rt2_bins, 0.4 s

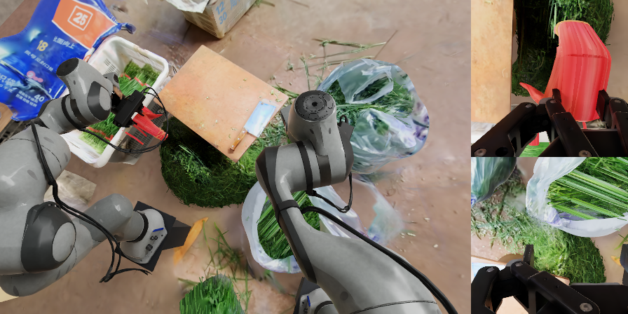R 432 -121 687, 0 0 -100, -100 4 0, 88. L 390 509 612, 0 -4 -100, -98 20 0, 37. Camera 213 -133 1444, 19 25 -95, 37 -91 -17

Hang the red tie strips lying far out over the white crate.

0 128 128 128 128 128 128 1 112 171 121 134 127 128 255
